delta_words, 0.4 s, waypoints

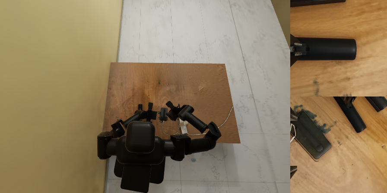R 254 1342 258, -24 94 23, 71 1 70, 71. L 43 1472 256, 5 97 26, 99 0 -17, 8. Camera 1509, 0 95 30, 100 1 0

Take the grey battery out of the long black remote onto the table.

R right 0 open 1 L away 1 tipaway 0 close 8
